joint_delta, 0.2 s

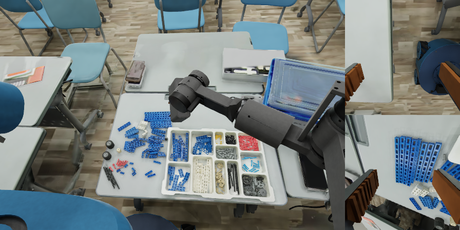R joints 18 73 -72 -103 -57 -43, 519 -132 114, 30 33 -89, -93 -12 -36, 48. L joints -47 17 -115 -104 103 -48, 305 434 224, -2 -3 -100, 6 -100 2, 68. Camera 79 -212 749, 54 10 -84, 7 -100 -7

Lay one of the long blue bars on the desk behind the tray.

R469575589487539517499
